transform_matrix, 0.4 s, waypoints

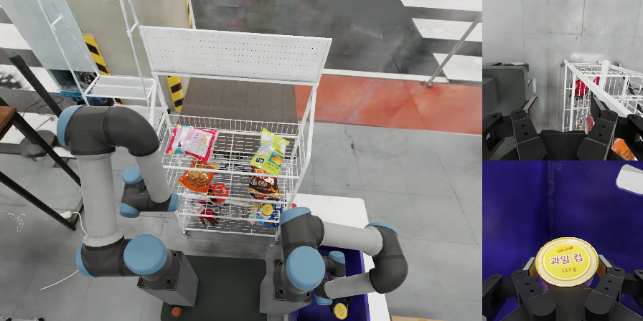R -32 -588 416, -78 -14 -61, -28 95 14, 71. L 347 406 763, 12 -2 -99, 99 5 12, 64. Camera -196 -40 1943, 57 2 -82, 8 -100 3
right matrix: -0.560 -0.281 -0.780 -0.032 -0.276 0.950 -0.144 -0.588 0.781 0.135 -0.609 0.416; gripper: 0.071
left matrix: -0.049 0.991 0.123 0.347 0.998 0.052 -0.024 0.406 -0.030 0.122 -0.992 0.763; gripper: 0.064

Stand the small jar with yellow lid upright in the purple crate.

right matrix: -0.494 -0.092 -0.865 -0.101 -0.050 0.996 -0.077 -0.568 0.868 0.006 -0.497 0.281; gripper: 0.060
left matrix: -0.050 0.991 0.125 0.347 0.998 0.054 -0.023 0.406 -0.030 0.124 -0.992 0.763; gripper: 0.063
